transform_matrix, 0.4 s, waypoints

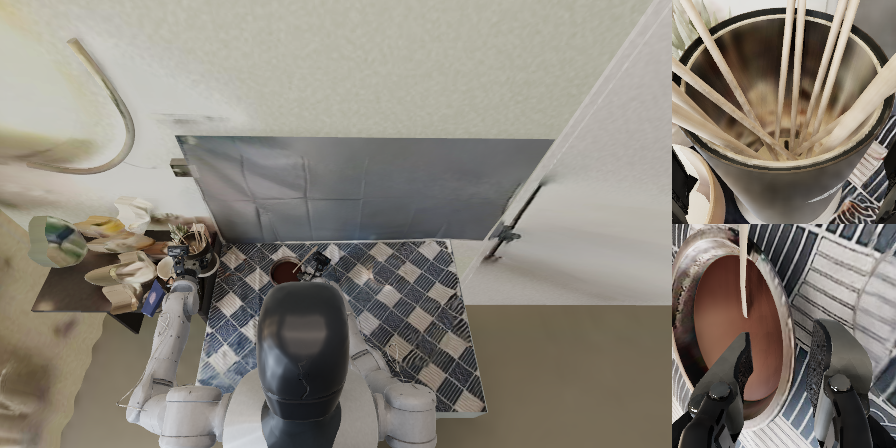R 577 48 39, 62 38 -68, -21 -76 -62, 35. L 607 453 200, 97 9 -21, 9 -100 -1, 120. Camera -105 -49 1424, 56 -3 -82, -1 -100 3
right matrix: 0.752 -0.210 0.625 0.577 -0.529 -0.758 0.381 0.048 0.393 -0.617 -0.681 0.039; gripper: 0.035
left matrix: 0.214 0.086 0.973 0.607 0.012 -0.996 0.085 0.453 0.977 -0.007 -0.214 0.200; gripper: 0.120

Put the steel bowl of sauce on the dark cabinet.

right matrix: 0.754 -0.208 0.623 0.570 -0.526 -0.760 0.382 0.008 0.394 -0.615 -0.683 0.080
left matrix: 0.213 0.086 0.973 0.529 0.017 -0.996 0.084 0.427 0.977 -0.002 -0.214 0.236; gripper: 0.121
